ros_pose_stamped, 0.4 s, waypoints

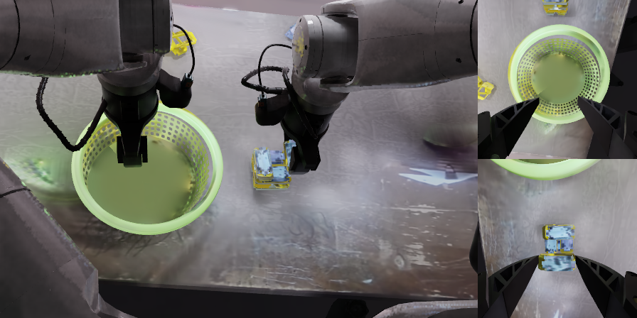R 434 -25 80, -4 2 -100, 100 1 -4, 60. L 420 233 137, 0 0 -100, -100 -5 0, 76. Camera -4 197 853, 48 -14 -87, -6 -99 13
right_pose: {position: {x: 0.4345, y: -0.0254, z: 0.0797}, orientation: {x: -0.703, y: -0.711, z: 0.008, w: 0.023}}
right_gripper: {position: 0.0599}
left_pose: {position: {x: 0.4203, y: 0.2333, z: 0.1369}, orientation: {x: 0.724, y: -0.690, z: 0.001, w: 0.001}}
left_gripper: {position: 0.0756}

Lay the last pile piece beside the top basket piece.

right_pose: {position: {x: 0.4368, y: -0.0134, z: 0.0564}, orientation: {x: -0.703, y: -0.711, z: 0.009, w: 0.018}}
right_gripper: {position: 0.0418}
left_pose: {position: {x: 0.4203, y: 0.2336, z: 0.1370}, orientation: {x: 0.724, y: -0.690, z: 0.001, w: 0.002}}
left_gripper: {position: 0.0759}
